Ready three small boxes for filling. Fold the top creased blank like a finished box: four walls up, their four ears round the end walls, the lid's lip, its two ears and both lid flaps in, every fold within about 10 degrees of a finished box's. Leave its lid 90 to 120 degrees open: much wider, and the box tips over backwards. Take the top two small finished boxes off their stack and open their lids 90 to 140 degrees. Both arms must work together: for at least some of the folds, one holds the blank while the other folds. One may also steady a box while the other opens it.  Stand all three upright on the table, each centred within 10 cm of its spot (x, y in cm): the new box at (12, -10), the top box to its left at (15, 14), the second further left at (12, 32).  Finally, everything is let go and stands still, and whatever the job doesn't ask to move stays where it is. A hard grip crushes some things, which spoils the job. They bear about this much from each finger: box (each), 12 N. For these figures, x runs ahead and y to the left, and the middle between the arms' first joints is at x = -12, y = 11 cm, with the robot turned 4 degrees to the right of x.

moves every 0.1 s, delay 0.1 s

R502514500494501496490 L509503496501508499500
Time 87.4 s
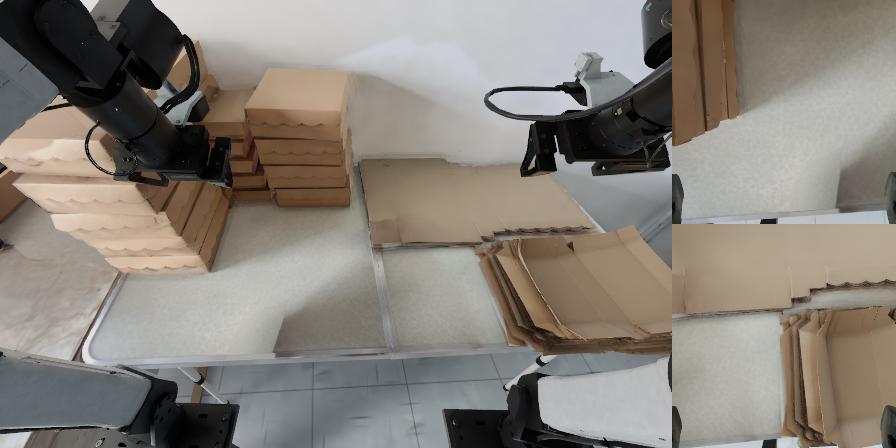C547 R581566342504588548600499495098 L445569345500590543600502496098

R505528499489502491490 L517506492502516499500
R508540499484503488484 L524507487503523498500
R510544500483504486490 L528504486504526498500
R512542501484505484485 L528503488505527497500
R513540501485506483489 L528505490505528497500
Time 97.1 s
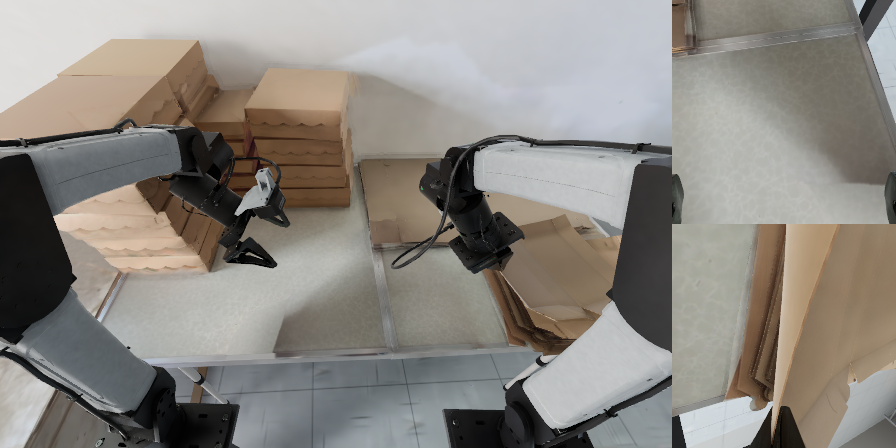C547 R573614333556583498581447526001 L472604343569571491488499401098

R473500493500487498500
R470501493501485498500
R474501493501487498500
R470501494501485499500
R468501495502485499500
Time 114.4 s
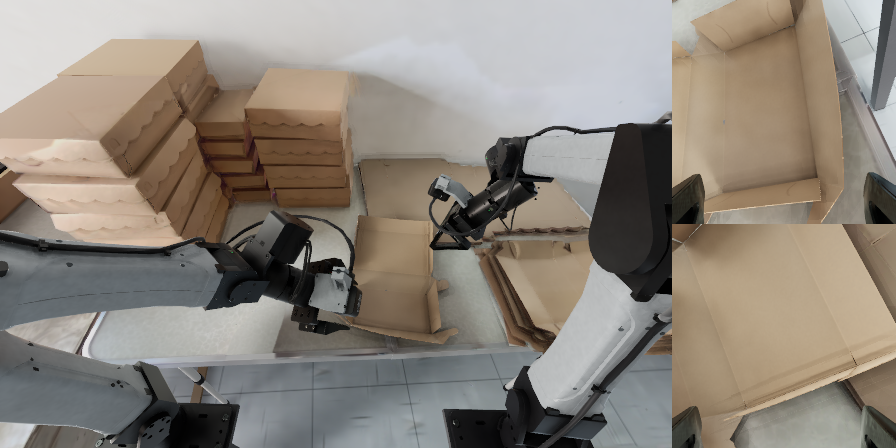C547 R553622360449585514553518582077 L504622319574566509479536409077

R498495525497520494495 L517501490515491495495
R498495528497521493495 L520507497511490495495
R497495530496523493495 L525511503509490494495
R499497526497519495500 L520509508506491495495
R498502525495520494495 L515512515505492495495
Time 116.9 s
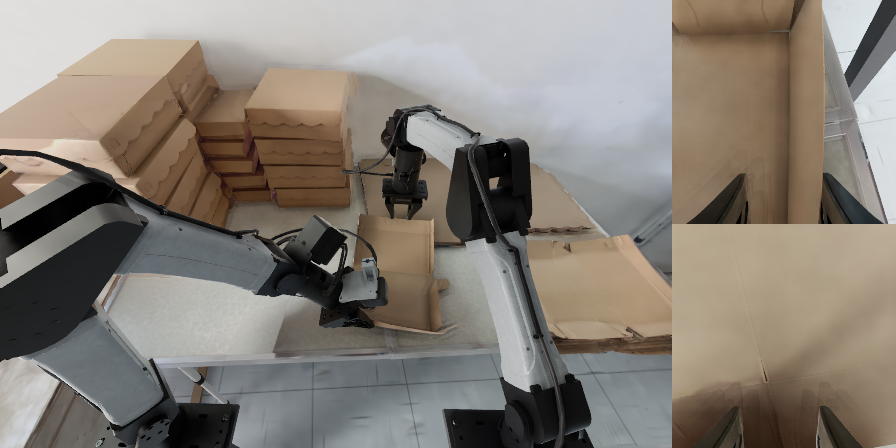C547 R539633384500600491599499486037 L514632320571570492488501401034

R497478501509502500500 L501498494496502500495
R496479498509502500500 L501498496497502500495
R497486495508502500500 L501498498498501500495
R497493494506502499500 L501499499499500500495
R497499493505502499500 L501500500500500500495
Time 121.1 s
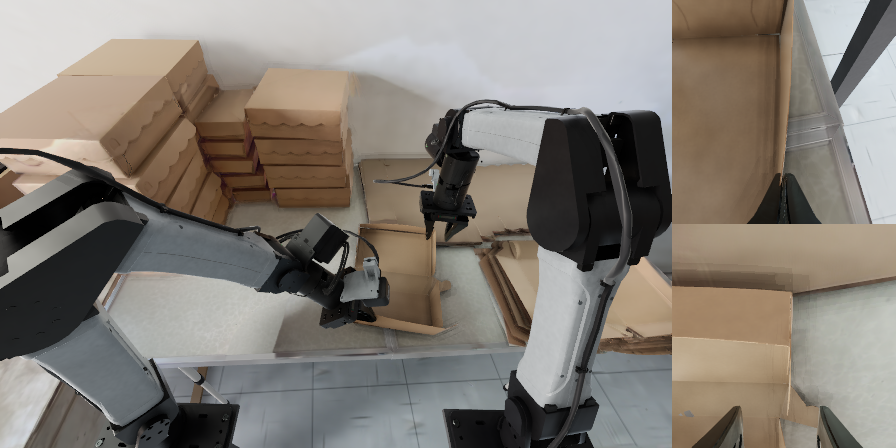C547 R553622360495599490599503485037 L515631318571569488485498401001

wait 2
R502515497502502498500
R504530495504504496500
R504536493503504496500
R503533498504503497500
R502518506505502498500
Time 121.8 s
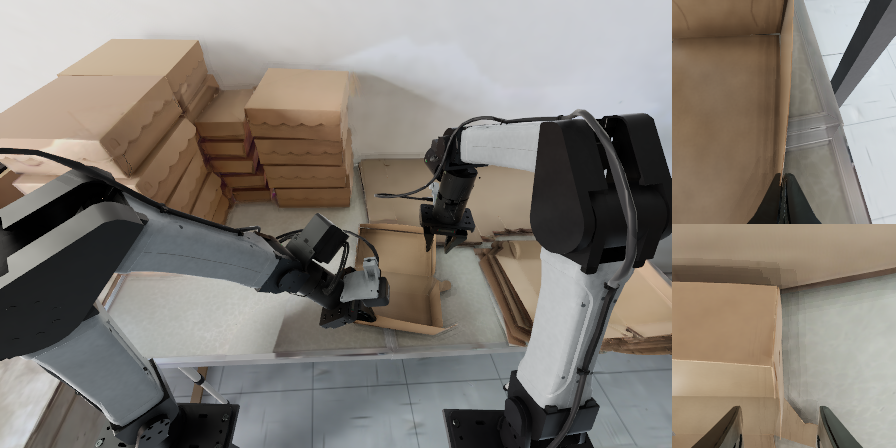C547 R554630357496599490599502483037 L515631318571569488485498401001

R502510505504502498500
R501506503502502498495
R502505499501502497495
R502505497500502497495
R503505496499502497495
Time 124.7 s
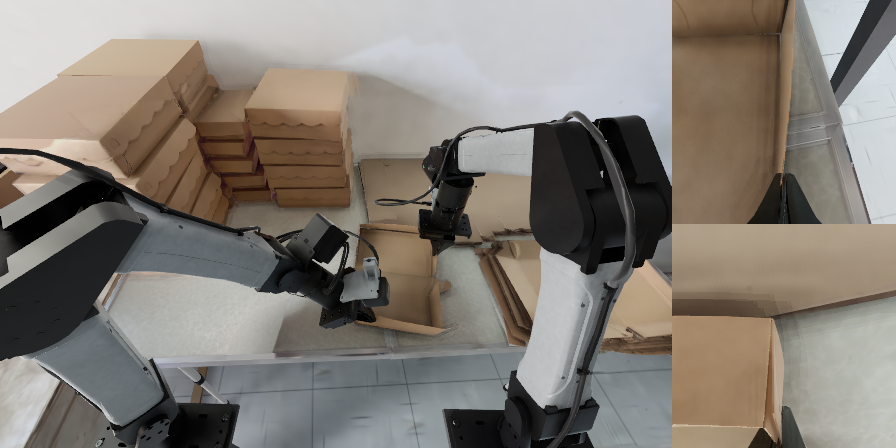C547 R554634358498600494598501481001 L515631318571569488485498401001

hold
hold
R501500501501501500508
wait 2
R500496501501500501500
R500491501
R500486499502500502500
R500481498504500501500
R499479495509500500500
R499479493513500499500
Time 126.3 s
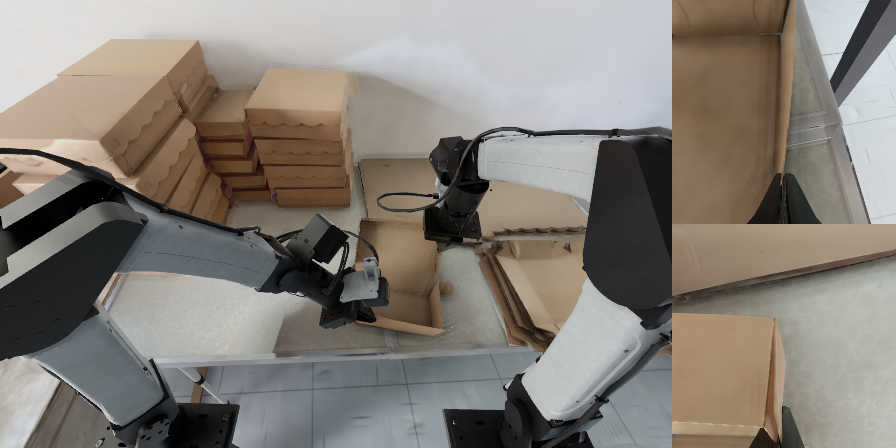C547 R554624353499599513598503483001 L515631318571569488485497401001

R500491495518502496500
R500492494518502496500
R500492494518502496500
R500492493519502496500
R500493494519502496500
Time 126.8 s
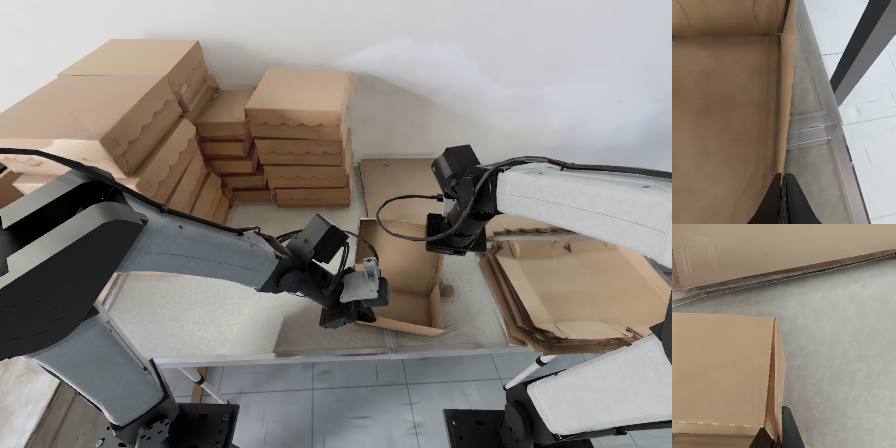C547 R553620349503594535598503483001 L515631318571569488485497401001

R500494493519502496500
R500494493518502496500
R500494493518502496500
R500495493518502496500
R500495493519502496500
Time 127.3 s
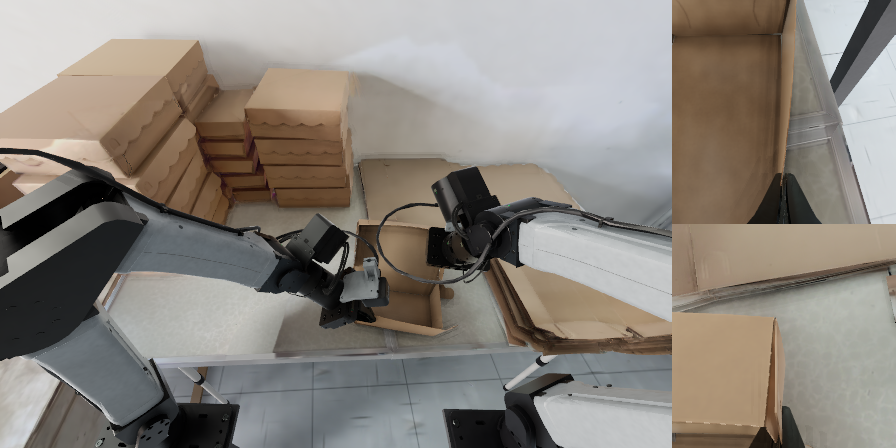C547 R552618344507584554599502483001 L515631318571569488485497401001

R501496492519502496500
R501496492519502496500
R500496492519502496500
R501497496513502497500
R501498497513502497500
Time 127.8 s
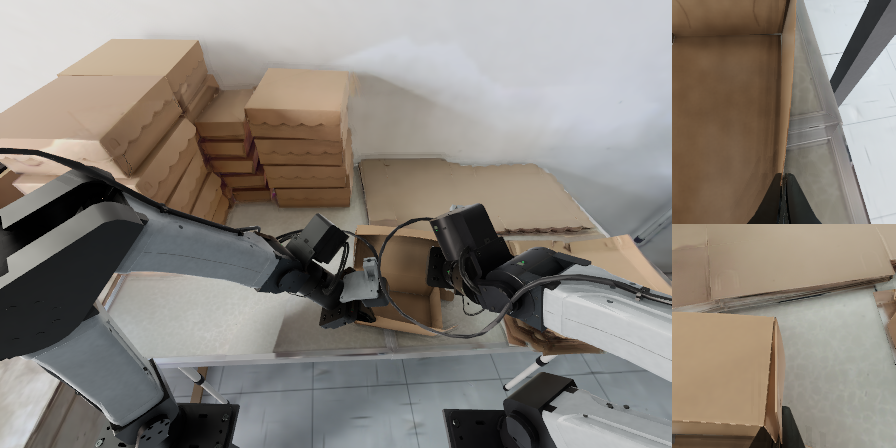C547 R551616339510570571599502484001 L515631318571569488485497401001

R501498497512502497500
R501498495513502497500
R501498495513502497500
R501498495513502498500
R501498495513502498500
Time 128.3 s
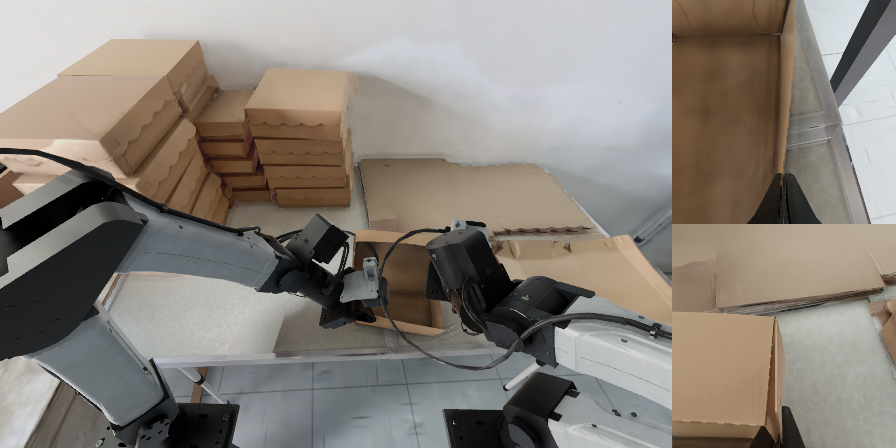C547 R551616336512560579599502483001 L515631318571569488485498401001

R502498496510501498500
R502498499507501498500
R502499501505501499500
R501499502504501499500
R501499502504501499500
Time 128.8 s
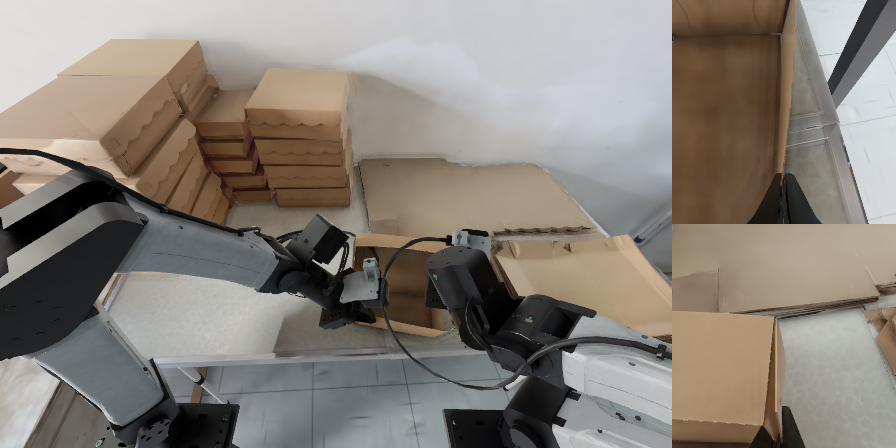C547 R551616335513553583599501484001 L515631318571569487485497401001

R501498501504501499500
R502498502503501499500
R502498501
R501498501
R501498501
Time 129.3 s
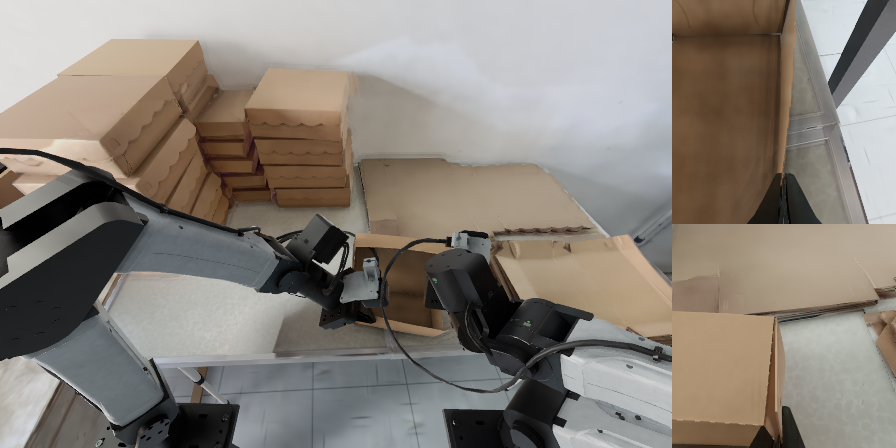C547 R551616335513552585599501484001 L515631318571569487485497401001

R501498501
R501498501
R501498501
R501499501
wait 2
R501499500501501500514
R501499500500501500508
hold
R497504498498498501500
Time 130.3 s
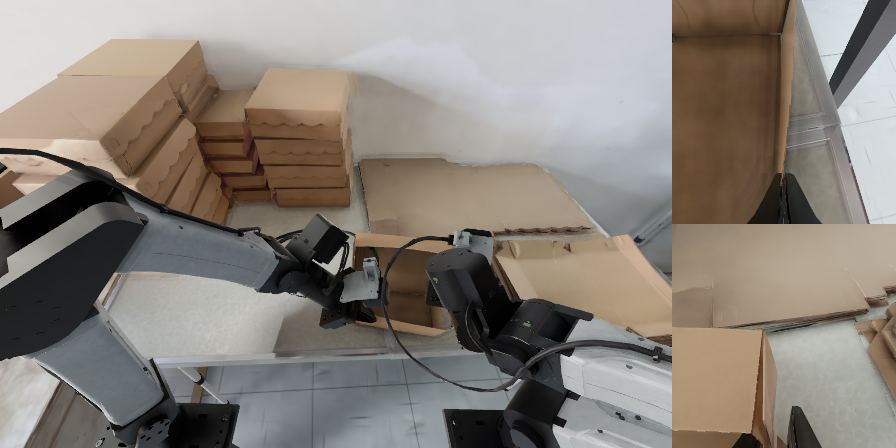C547 R552614336516549586598500481010 L515631318571569487485498401001

R497504498497498501500
R497504498498498501500
R497504498498498501500
R497504498498498501508
R497504498498498501508
R498503499498499501505
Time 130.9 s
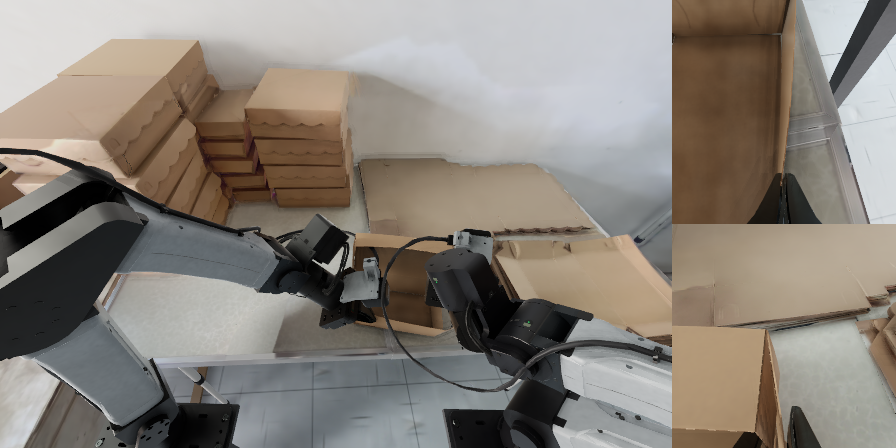C547 R551615336516549586598501482013 L515631318571569488485498401001

R499502499
hold
hold
R499495493
R497490485
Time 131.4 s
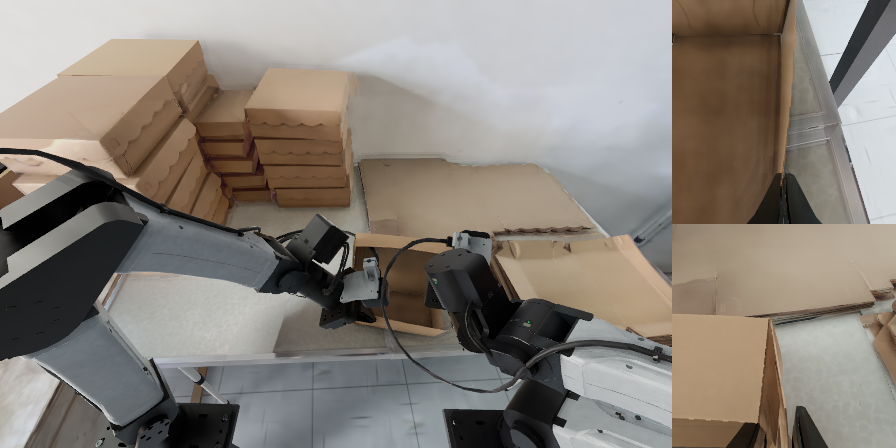C547 R551616335514551585598501483015 L515631318571569488485498401001

R498485479
R502481478502503499500
R506482478501505498500
R509484477501506497500
R514490484500499495505 L500500500500500499514
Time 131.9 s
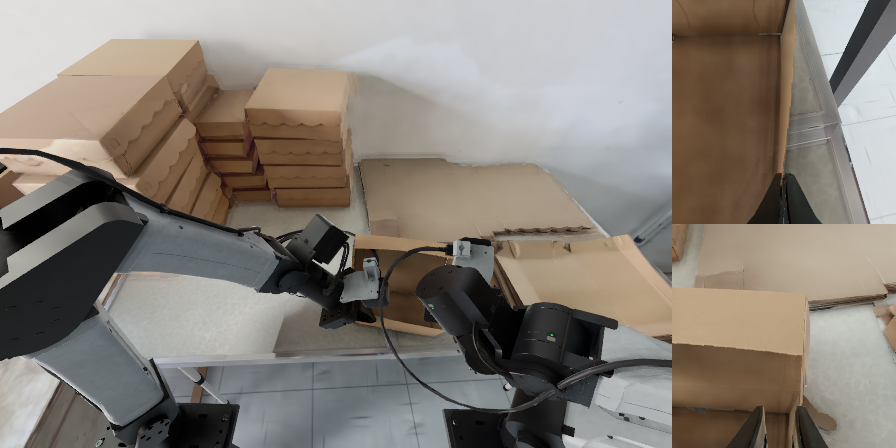C547 R546611327508551585599504488016 L515631318571569488485498401001

R517494490499492494505 L500500500500500499509
R519499495497485493508 L502498501501500498512
R512507496495478490506 L504496502502501497506
R505515495492472486508 L504496503502501496505
R498517494491467486505 L504496502502501496500
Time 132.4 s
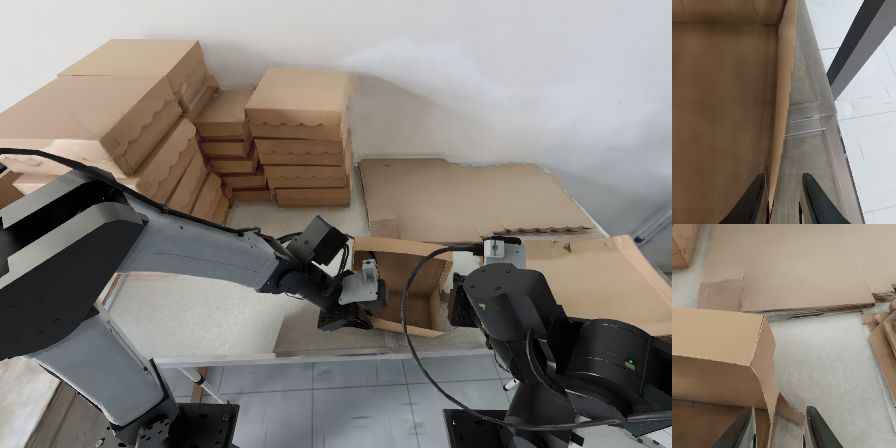C547 R553607324501551586600506496026 L513633317569571487487495401017

R493514494492464488508 L502486502502501497500
R489513493492461490506 L499477502502501497500
R485512492493458491508 L496468502501501498500
R482509491494456493505 L496459503502502497500
R480504492496455495508 L497455502502502497500
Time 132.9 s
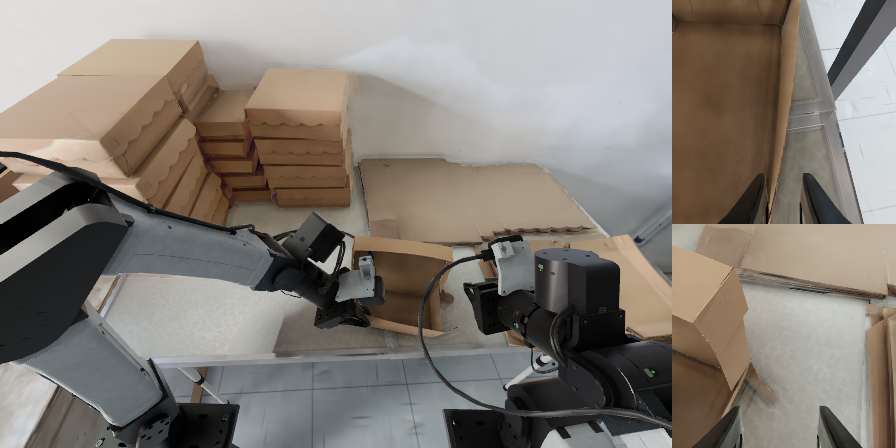C547 R559613323486563577598496521038 L512630318569571488488495401018

R480497493499455496506 L495457500501503497500
R482493495502459497508 L483467505501503501520
R485493495503463497505 L473476512501503503520
R488493495504468498500 L469482515501504505510
R491494495503472498505 L466485514502505506523
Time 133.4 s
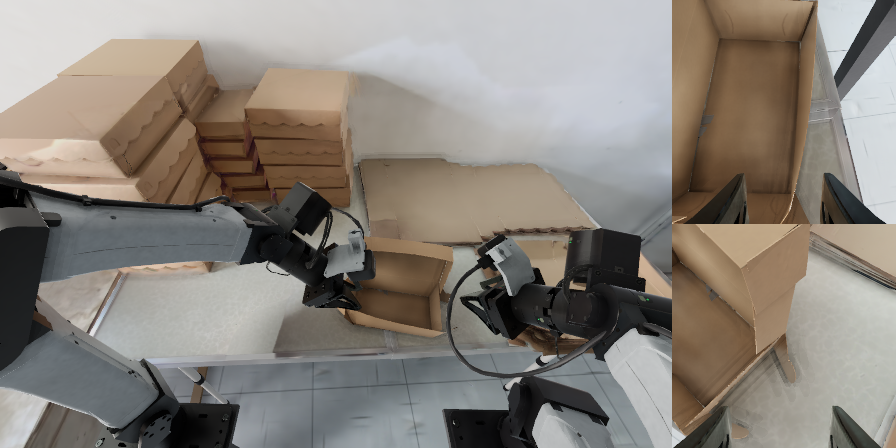C547 R558615321462571559582497557048 L506619324569572491490497401037

R494495496503474498505 L466484513502506506523
R495496496502475498500 L464486514502506506512
R495496496502481499500 L475488507501506504500
R496496495501480499506 L480502503501507504538
R497497494500480500506 L483514501500506504538
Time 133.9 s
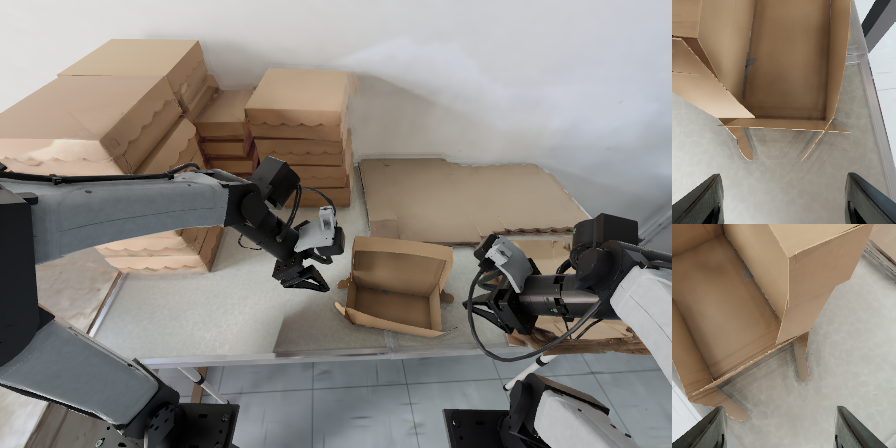C547 R558616321450574545565497576054 L493616333563577493491499400068

R499496496500481500500 L485518503500505503519
R499499494499478500505 L489512502500504502500
R499500492498475500505 L495505498500504501500
R500499492497473499508 L499500496501504500500
R501502491496472498506 L499499496
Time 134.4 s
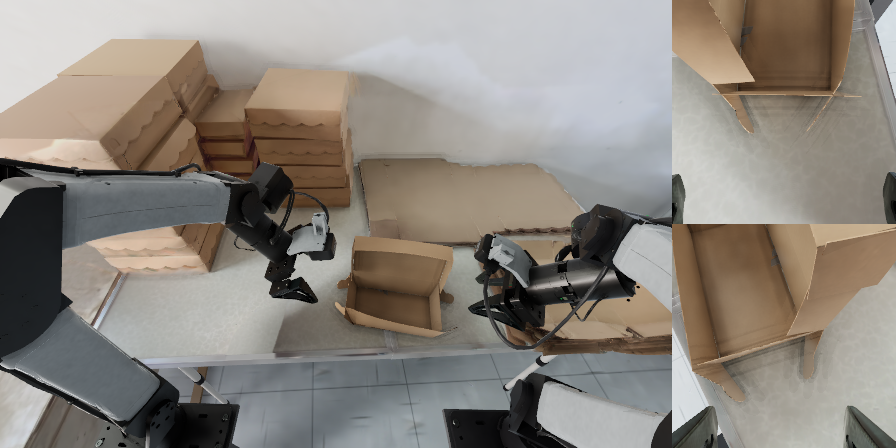C547 R560616321443577530544498590063 L489620334560579491488498401096

R500506492496477498533 L499499496
R499508493497484499530 L499499496
R498508494497489500515 L499499496
R498506496497492501500 L499499496
R499506498498493501500 L500499497
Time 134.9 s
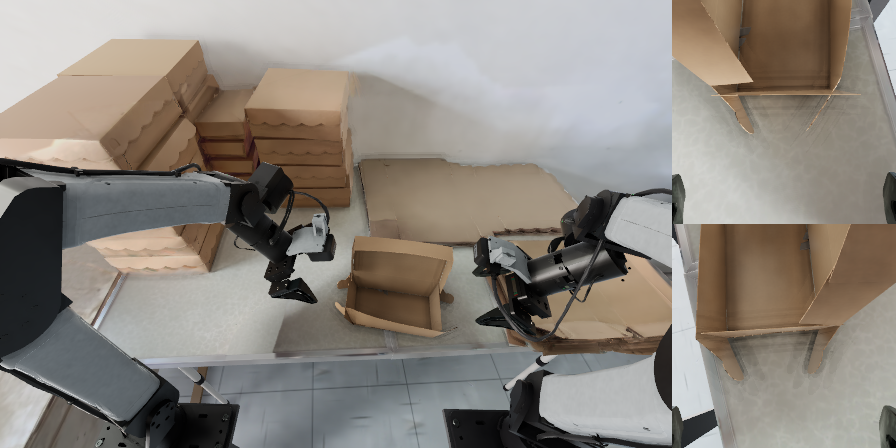C547 R561619321441579516525500597097 L489620334560579491486500401096

R499506500498494501500 L500499498
R500506501499494501500 L501498499
R499504501499495501500 L501498499
R499502499499496501500
R498500498499497501500
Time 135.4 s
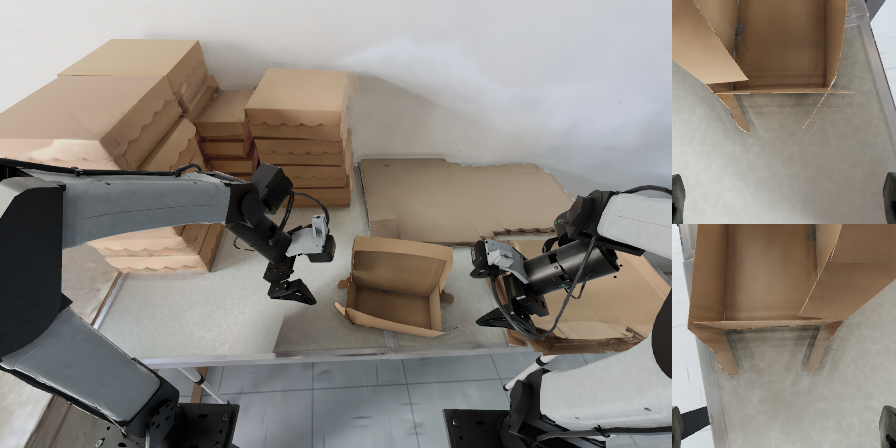C547 R562622322441579512521501598097 L489620334560580490485499401096

R498499497499497501500
R497499497499498501500
R497499497498498502500
R497499496498498502500
R498499496
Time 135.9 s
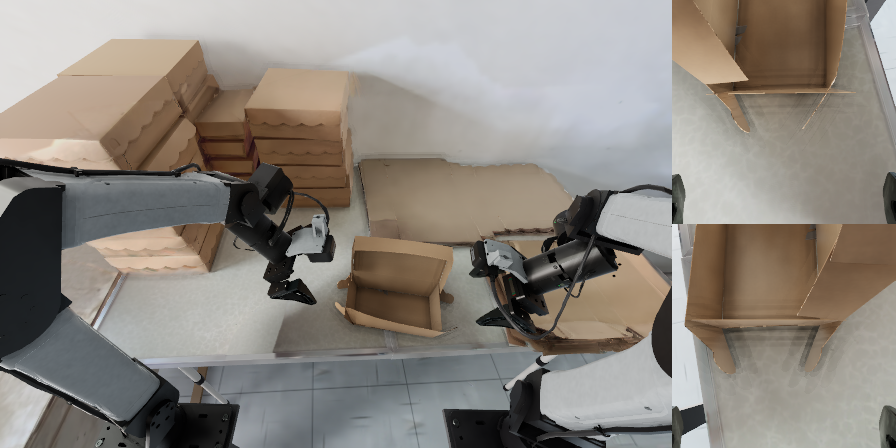C547 R562622323441580512519500598097 L489620334560580490485499401096

R497499496
R498499497
R499499498
hold
hold
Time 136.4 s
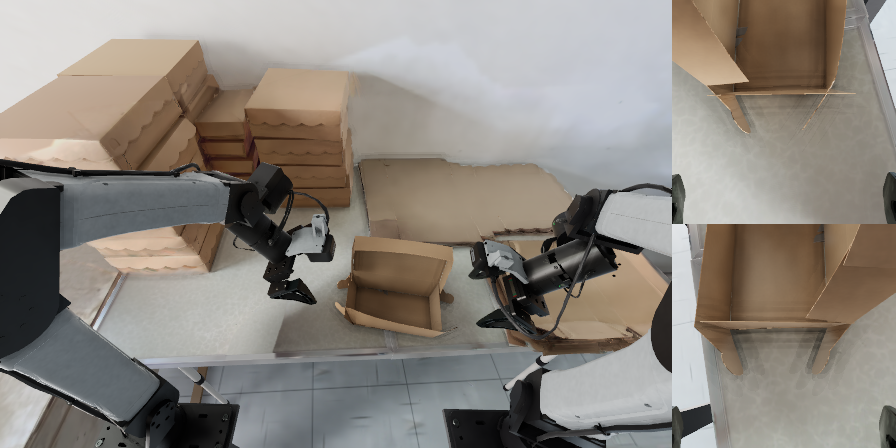C547 R562622322440579510518502598097 L489620334560579490485499401096

hold
hold
R497515500 L503515501499501500500
R495529499500502500500 L507529502500502500500
R494530498 L507529503
R491531501 L512532504500502500500
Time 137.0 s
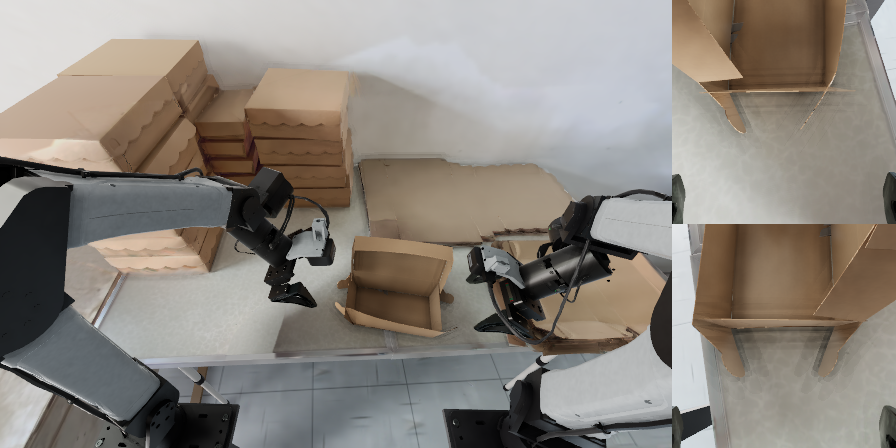C547 R561626320439579508518503598097 L489624333560579489485498401096

R490529506503503499500 L516530506501503500500
R485529507503503500500 L520529505
R482525509502504500500 L521528503
R487515511503504500500 L516519504
R491508510503504500500 L512512505
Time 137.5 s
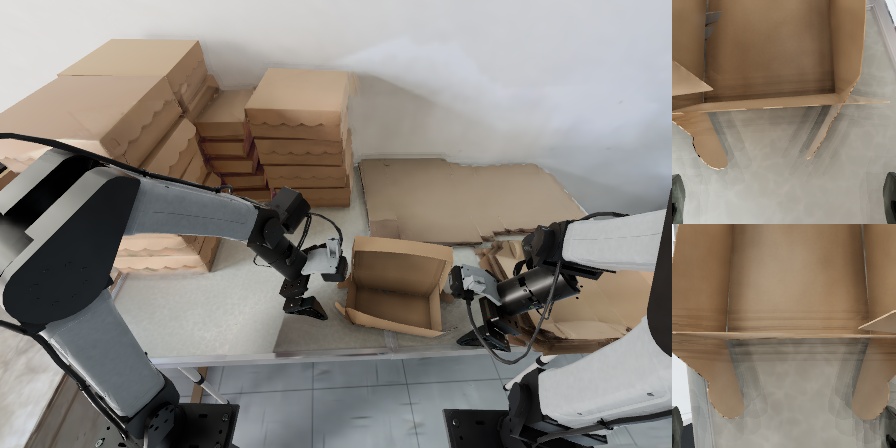C547 R555636320440580507517504599097 L495634332559579486480497402096

R495504508502504501500 L507508506502497500500
R494503504501503501500 L505508505
R494503502501503501495 L504508503500498502495
R494502501500503502495 L504507504500498502495
R494502501501502502495 L503507504500499502495
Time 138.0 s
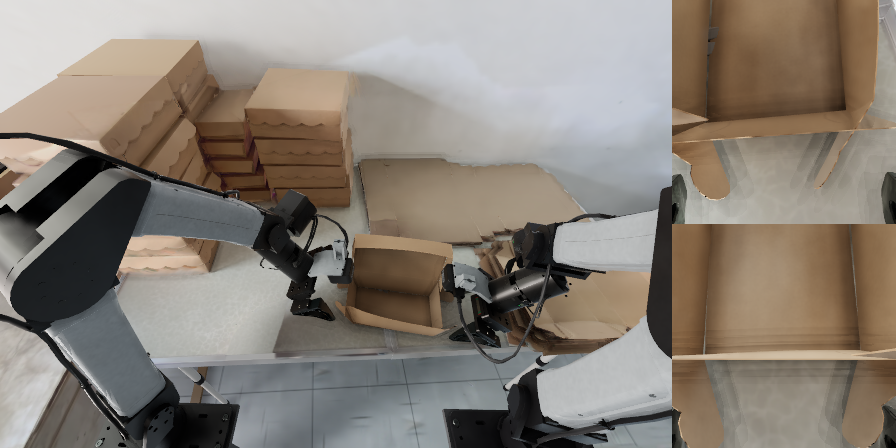C547 R554638322441580509518502598094 L497634332561578487481499402094

R494501501501502501495 L503507505501499502495
R494501501501502501495 L503507505501499502495
R495501500501502501495 L504507504501499502495
R493500501501505501495 L507508504500498503495
R489500501501507501495 L510508504500498503495
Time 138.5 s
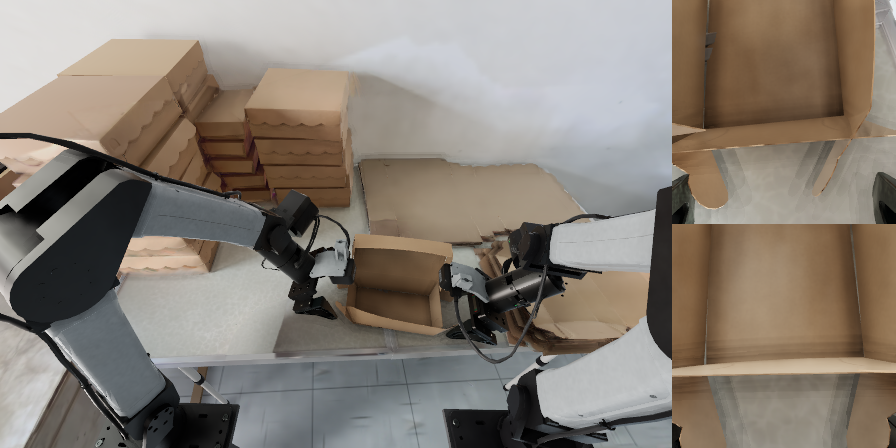C547 R552638322441580509519503598086 L498634332561578487481499402085

R487500502501508501495 L511508504501498503495
R487499504502508501495 L513506506502498502495
R488499506502507501495 L514505508502498502495
R488498507503505501495 L515505507502499502495
R492498507503504501495 L512505507502499502495
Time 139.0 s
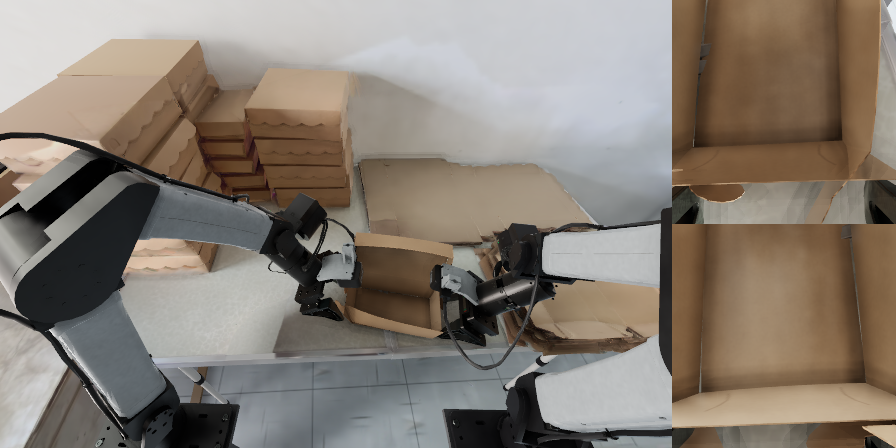C547 R548638322442580511524504597077 L502635330560579486481497402077

R495499506503504501495 L508504509502498501495
R501499505503505501495 L512503510502501500495
R506499505503506501495 L517503512502503500495
R515499504504509501495 L526503516502507500495
R522499504504512501495 L532503516502510500495
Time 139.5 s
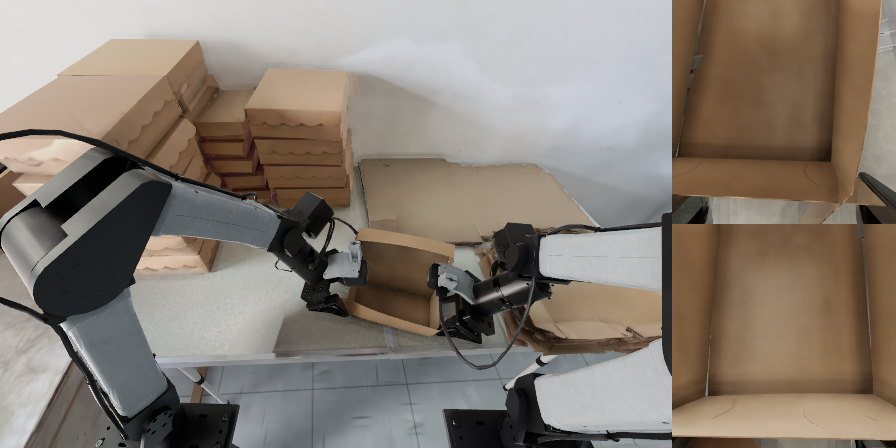C547 R548638322442581513527505596069 L504636332559579486481497402069

R526498502504513501495 L537503516501513500495
R526498500504512501495 L537504515501515500495
R523499498503510501495 L535505512500515501495
R520499496503509501495 L532505510499514501495
R514499496503507501495 L525506506499512501495
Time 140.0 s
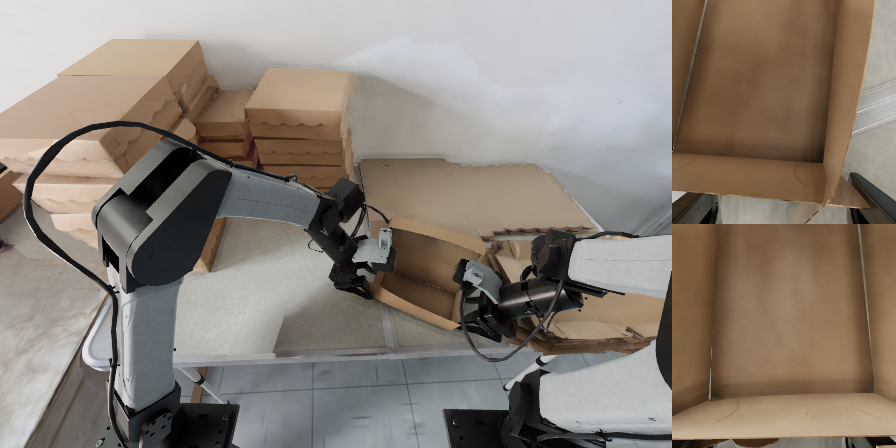C547 R560638324446581525546503589061 L519635340557580480468500405060

R510499496502505501495 L520506503498511500495
R503499496502502501495 L512506499498508500495
R500500497502501501495 L507507497498505500495
R505498495503500501495 L497505499499504500495
R512497492503500501495 L491503503499503500495
